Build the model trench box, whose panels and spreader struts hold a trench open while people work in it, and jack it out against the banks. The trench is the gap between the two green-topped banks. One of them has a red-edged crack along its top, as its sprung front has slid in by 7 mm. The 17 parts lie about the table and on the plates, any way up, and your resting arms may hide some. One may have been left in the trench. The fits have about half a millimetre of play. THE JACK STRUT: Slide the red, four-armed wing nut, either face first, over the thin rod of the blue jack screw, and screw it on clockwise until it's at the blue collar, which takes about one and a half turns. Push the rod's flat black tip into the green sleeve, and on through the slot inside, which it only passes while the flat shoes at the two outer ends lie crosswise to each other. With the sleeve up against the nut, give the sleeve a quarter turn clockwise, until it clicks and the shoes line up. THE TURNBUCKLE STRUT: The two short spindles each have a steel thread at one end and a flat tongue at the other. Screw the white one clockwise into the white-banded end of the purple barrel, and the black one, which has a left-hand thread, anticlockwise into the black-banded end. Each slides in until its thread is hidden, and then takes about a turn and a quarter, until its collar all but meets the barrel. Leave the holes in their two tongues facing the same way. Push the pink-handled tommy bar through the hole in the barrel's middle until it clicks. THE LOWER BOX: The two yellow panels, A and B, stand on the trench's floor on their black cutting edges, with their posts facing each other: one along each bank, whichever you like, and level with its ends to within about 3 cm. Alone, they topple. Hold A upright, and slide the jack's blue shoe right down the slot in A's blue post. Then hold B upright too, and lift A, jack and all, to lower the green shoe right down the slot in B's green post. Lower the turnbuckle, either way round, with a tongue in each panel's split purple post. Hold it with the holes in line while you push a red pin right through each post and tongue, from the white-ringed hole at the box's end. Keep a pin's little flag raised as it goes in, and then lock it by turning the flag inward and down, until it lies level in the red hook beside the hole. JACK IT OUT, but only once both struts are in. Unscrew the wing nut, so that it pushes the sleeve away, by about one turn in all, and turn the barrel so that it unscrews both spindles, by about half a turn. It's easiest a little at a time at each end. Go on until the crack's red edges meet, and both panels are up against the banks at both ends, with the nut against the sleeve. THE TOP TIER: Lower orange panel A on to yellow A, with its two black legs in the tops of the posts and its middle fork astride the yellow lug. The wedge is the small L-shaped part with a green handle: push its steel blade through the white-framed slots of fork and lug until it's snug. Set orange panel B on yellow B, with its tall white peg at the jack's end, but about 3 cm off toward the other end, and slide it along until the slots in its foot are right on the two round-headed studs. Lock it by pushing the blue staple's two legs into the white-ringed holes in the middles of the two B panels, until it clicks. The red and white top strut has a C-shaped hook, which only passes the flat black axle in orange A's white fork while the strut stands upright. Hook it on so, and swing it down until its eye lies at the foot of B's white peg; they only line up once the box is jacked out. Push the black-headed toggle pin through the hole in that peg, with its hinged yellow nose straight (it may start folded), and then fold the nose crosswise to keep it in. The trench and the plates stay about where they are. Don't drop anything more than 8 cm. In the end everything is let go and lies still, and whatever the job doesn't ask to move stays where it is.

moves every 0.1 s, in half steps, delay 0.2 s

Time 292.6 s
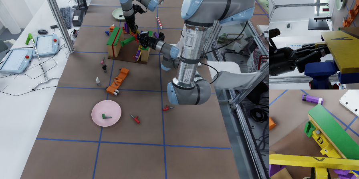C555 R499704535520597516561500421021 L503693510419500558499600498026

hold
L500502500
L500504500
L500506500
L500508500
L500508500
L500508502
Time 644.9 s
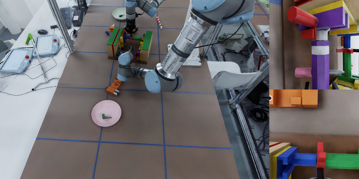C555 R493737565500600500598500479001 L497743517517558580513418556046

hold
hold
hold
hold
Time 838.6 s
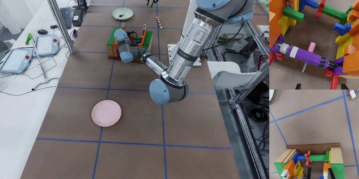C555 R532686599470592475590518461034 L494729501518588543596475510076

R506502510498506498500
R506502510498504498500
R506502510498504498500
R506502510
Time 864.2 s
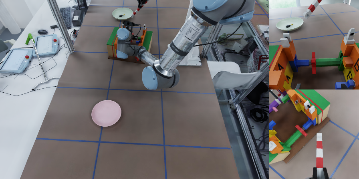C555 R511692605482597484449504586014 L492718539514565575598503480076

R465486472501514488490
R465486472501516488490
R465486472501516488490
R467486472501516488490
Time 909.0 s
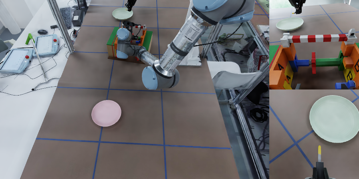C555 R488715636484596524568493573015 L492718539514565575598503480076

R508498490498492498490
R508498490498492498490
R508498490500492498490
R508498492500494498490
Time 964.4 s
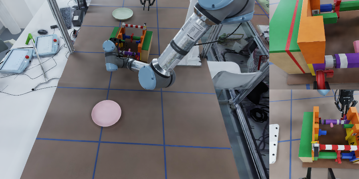C555 R524687585490585449402501521035 L463743510504581558597510479017

L500500500505500528490
L500500500503500516490
L500500500502500508490
hold
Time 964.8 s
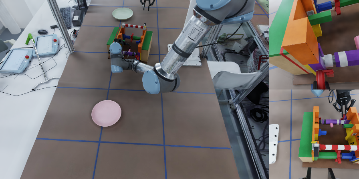C555 R524687585490585449402501521035 L463743510490579561594527480017

hold
hold
hold
hold
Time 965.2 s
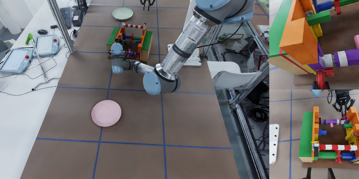C555 R524687585490585449402501521035 L463743510488578562593530480017

hold
L502502500500500500515
L500502500500500500515
L500502500500500500515
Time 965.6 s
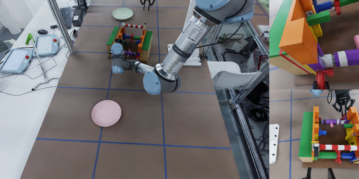C555 R524687585490585449402501521035 L463743510488578562593530480017

L500502500500500500515
L500502500500500500514
hold
hold
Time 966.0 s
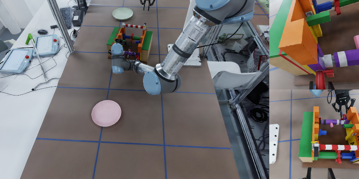C555 R524687585490585449402501521035 L463743510488578562593530480032

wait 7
L502486490
L505474480
L510444455
L511418433
L517422433
L523434443
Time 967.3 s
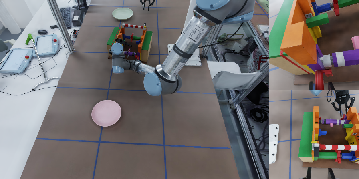C555 R524687585490585449402501521035 L464740509488578562593530480032

L530450453498500498500
L532464462
L533470468
L535478472
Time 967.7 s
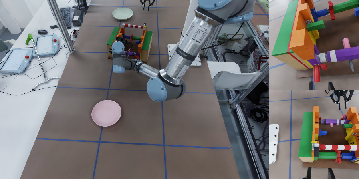C555 R524687585490585449402501521035 L466733502488578562593530480032

L537482474500500498500
L541484476
L545488480
L547490482500500496500
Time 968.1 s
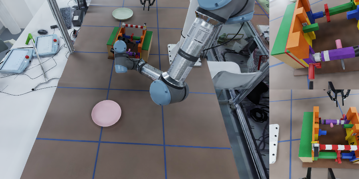C555 R524687585490585449402501521035 L470729499489578561593529480032

L547490482
L547490482
L541492484
L541494484
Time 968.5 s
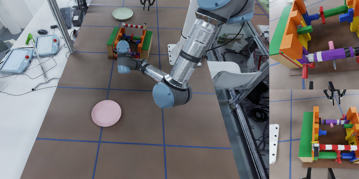C555 R524687585490585449402501521035 L476728497490578562594528480032

L543496486498500498500
L545498488
L547500488
L550500490500498498500
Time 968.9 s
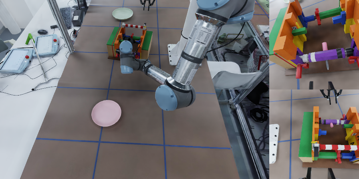C555 R524687585490585449402501521035 L480727495490578561594528480032

L550502490
L550502490500500498500
L544502490
L544504492500500498500
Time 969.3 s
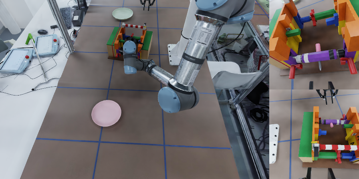C555 R524687585490585449402501521035 L487727494490579561594527480032

L544506494
L546508496500500496500
L546510496
L546512498
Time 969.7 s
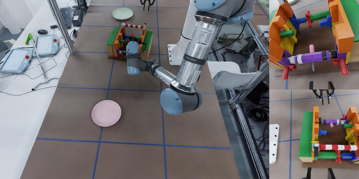C555 R524687585490585449402501521035 L491727493491579561594526480032

L544512498
L540510498
L536510498
L534508496498500498500
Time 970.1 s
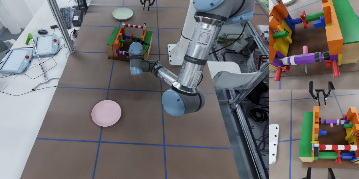C555 R524687585490585449402501521035 L497729493492579561595525480032

L526506497
L522508499
L518510501
L518510503
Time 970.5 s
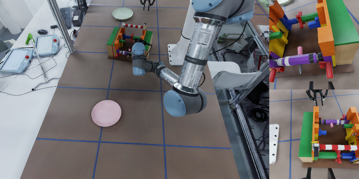C555 R524687585490585449402501521035 L501730493493579561595524480032

L516512503
L516510503
L514510501
L512508501
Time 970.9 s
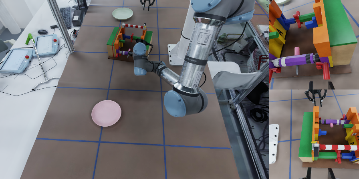C555 R524687585490585449402501521035 L503731493493579561595524480032

L510508502
L510506502500500498500
L510506502
L508506502
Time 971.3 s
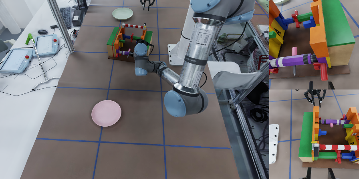C555 R524687585490585449402501521035 L505732494493579560595524480032

L508506502
L508506502
L506508500
L506508500
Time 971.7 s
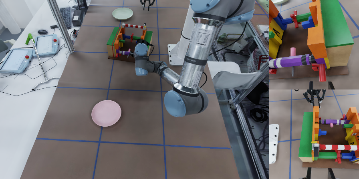C555 R524687585490585449402501521035 L506732494493579560595523480032

L506508500
L506508500
L506506500
L506506500
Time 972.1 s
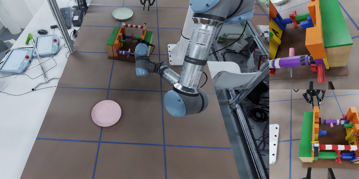C555 R524687585490585449402501521035 L507733495494579560595523480032

L506506500
L506506498
L504504498
L502504498
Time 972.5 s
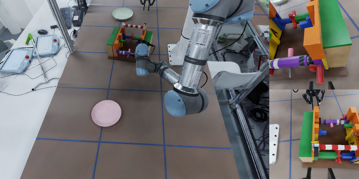C555 R524687585490585449402501521035 L507734495494579560595523480032

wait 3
L500508504
L498514508
L499520514
L499522518
L499522520
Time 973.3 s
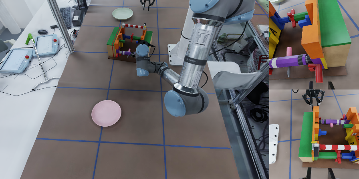C555 R524687585490585449402501521035 L508735495494580560595523480032

L499520518
L499518518
L499512514
L499512514
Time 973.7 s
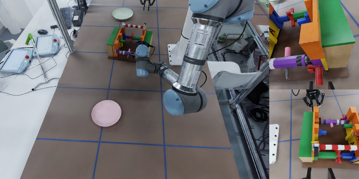C555 R524687585490585449402501521035 L508738497494580560595523480031

L499510512
L499510512
L499510512
L499510512
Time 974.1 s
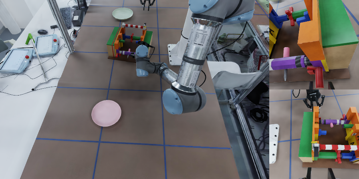C555 R524687585490585449402501521035 L507740498494580560595523480031

L498508510
L498508510
L498506508
L498506508
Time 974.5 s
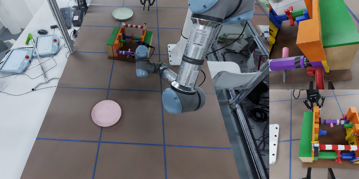C555 R524687585490585449402501521035 L507741499494580560595523480031

L498504508
L498504508
L498504508
L498504508
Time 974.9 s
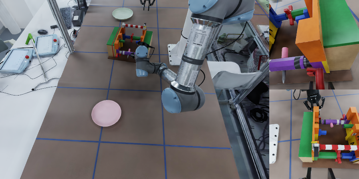C555 R524687585490585449402501521035 L507742500494580560595523480031

L500504508
L500504508
L500504508
L498502506
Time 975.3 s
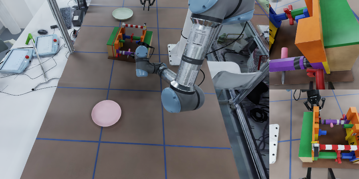C555 R524687585490585449402501521035 L507743500494580560595523480031

L498502506500500498468
L498500504500500498468
L500500504500500500468
hold
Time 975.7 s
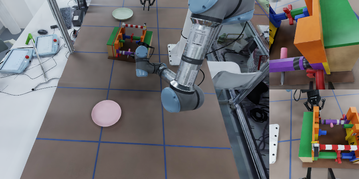C555 R524687585490585449402501521035 L507743501494580560595523480031

L498498502500500500476
L500498502500500500483
L500498502500500500483
L500498502500500500483
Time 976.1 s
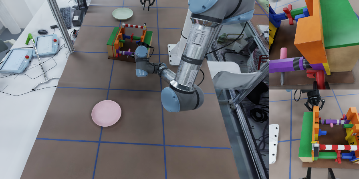C555 R524687585490585449402501521035 L507743501494580560595523480017

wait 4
L500498502497500484490
L500498502495500470490
L502498500492500456490
L502498500490500446490
L502498500487500443490
L502498500487500439490
L502498500487500439490
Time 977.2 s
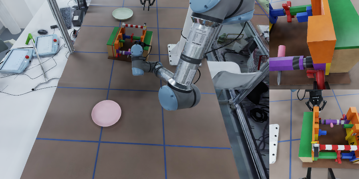C555 R524687585490585449402501521035 L507743501504581558597510479017

L502496500487500437490
L502496500490500452490
L500496500492500466490
L500496500495500482490
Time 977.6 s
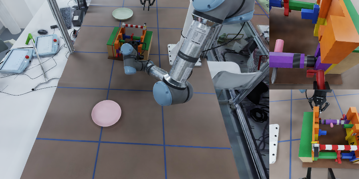C555 R524687585490585449402501521035 L508744501527580553596481479017

L500498500498500490490
hold
hold
hold
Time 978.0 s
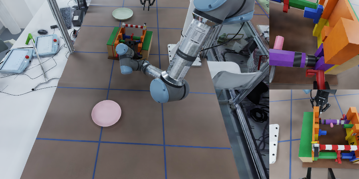C555 R524687585490585449402501521035 L508743501535578551594471480017

hold
hold
hold
L500500500500500500515
L500500500500500500515
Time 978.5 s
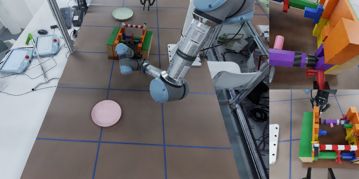C555 R524687585490585449402501521035 L508743501536578551593470480017

L500500500500500500515
L500500500500500500515
L500500500500500500514
hold
